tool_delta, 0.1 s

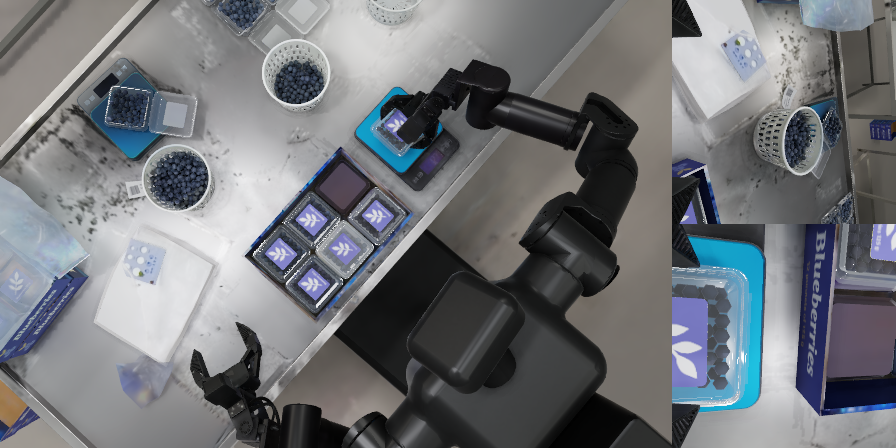R 159 1371 318, -37 91 -17, -73 -17 66, 102. L -267 1165 -179, -45 58 68, 83 1 55, 103. Camera 1456, 0 100 5, 100 0 0

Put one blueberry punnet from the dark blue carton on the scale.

R493501507499500500490
